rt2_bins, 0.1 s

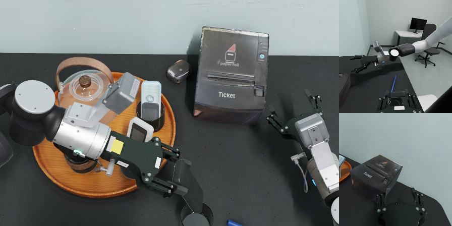R 598 -213 126, 96 27 -9, 29 -89 34, 70. L 393 11 198, -18 -89 -41, -98 13 14, 47. Camera 96 16 848, 54 2 -84, 4 -100 0

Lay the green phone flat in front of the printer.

0 121 136 133 124 124 123 0 134 125 140 131 137 139 245
